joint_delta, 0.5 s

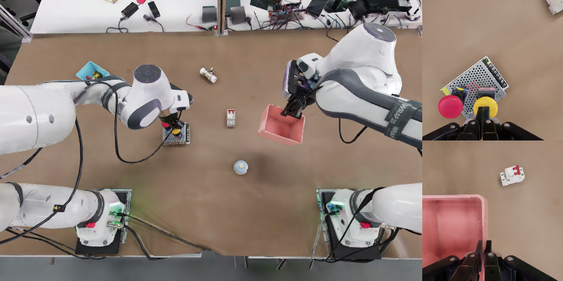R joints 5 -27 32 -145 32 124 -59, 318 -218 274, -4 25 -97, 97 -24 -10, 3. L joints -4 -5 -40 -145 -7 142 -5, 320 210 149, 0 0 -100, -56 -83 0, 0. Camera -12 36 938, 32 2 -95, 0 -100 -2

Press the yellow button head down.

R500500500500500500500497 L500496501495498502504500
